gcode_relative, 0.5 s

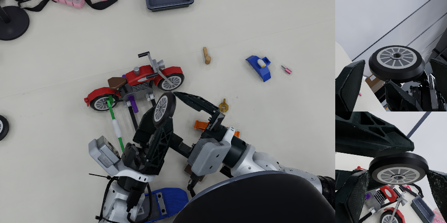R 249 0 181, 75 66 7, 48 -61 63, 64. L 248 15 177, 66 -61 44, -62 -12 78, 75. Camera 76 54 684, 33 -10 -94, -28 -96 0

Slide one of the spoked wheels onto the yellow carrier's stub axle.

T1 G91 G1 X0.0 Y0.0 Z0.0 A0.0 B0.0 C0.0 S52.1
T2 G91 G1 X3.8 Y-3.6 Z1.9 A0.0 B0.0 C0.0 S75.7
